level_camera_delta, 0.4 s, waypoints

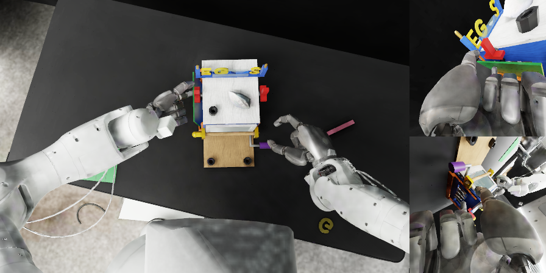R 192 904 143, -68 69 25, -37 -3 -93, 41, tips -49 -71 199, -47 -121 200, -24 -78 96, -5 -82 91, 16 -87 80. L -36 887 261, 86 5 50, 0 100 -10, 53, tips -50 65 199, -50 129 200, -25 77 99, -5 79 94, 14 83 85. Camera 1012, 0 99 15, 100 0 0

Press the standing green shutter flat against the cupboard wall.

R500500500500500500502t500500500i500501500r500500500 L506500500500500497499
